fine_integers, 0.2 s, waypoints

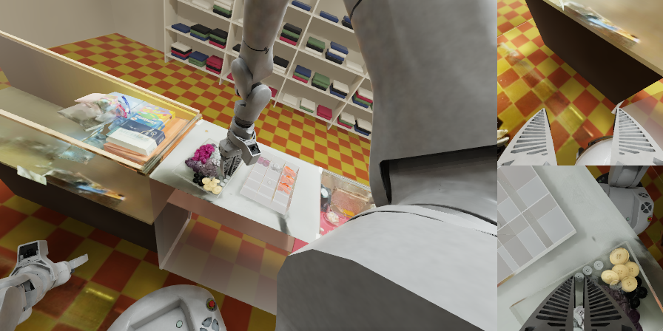R 453 -326 18, 1 1 -100, -9 100 1, 15. L 438 223 -246, 49 0 -87, -2 -100 -1, 119. Base. Head -34 51. Camera 59 -12 586, 50 -52 -70, -48 -83 27
45314,-32645,1840,-1433,31307,93,1501,43823,22333,-24621,-30375,263,-7937,11867,0,0,0,-5882,8978

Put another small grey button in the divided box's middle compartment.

45451,-32591,1894,-1438,31294,138,1156,43805,22333,-24689,-30382,262,-7910,11866,-1,0,14,-5864,8956
